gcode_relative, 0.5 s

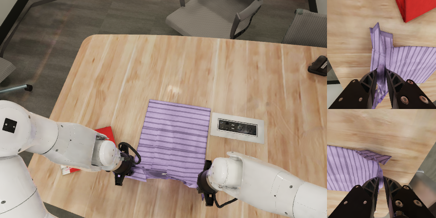R 276 -136 142, -3 25 -97, -99 -15 -1, 12. L 294 107 119, 13 -31 -94, 99 11 10, 15. Camera 90 -53 1054, 45 10 -89, 21 -98 0

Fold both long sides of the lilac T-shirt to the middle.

T1 G91 G1 X-18.2 Y0.4 Z-19.6 A-0.6 B0.5 C1.1 S0.0
T2 G91 G1 X-16.4 Y-0.8 Z-20.1 A0.0 B1.8 C0.1 S0.0
